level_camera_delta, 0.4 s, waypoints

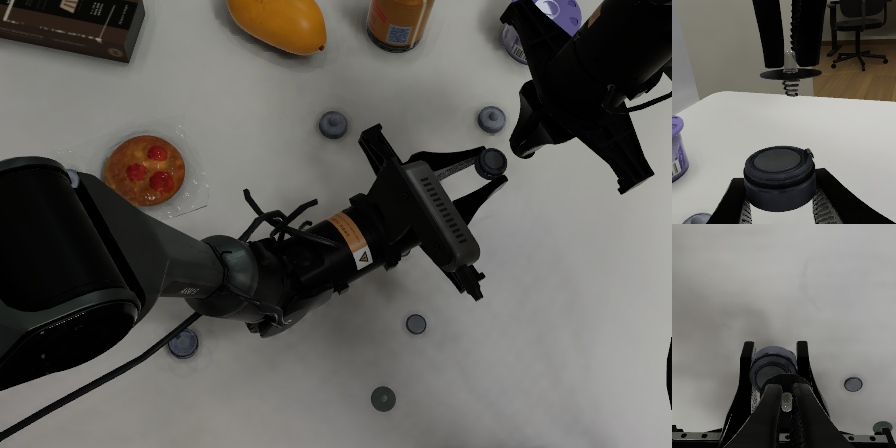R 219 542 312, -14 99 0, 50 7 -86, 3. L 195 604 310, 84 5 54, 54 5 -84, 26. Camera 708, 10 92 39, 99 -10 0

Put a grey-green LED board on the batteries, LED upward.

R490522499500498500497 L499507500501501501480
